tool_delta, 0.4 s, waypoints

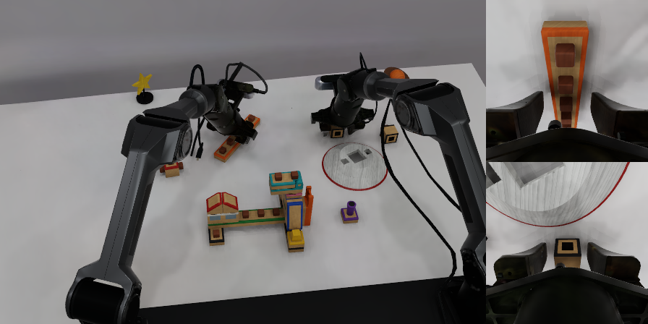R 224 1026 1058, -3 94 34, -100 0 -9, 53. L -18 1021 1041, 26 87 42, -84 0 54, 53. Camera 1047, 0 73 68, 100 0 0

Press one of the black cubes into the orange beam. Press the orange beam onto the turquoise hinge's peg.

R498500500499500499499 L502501505499498501501
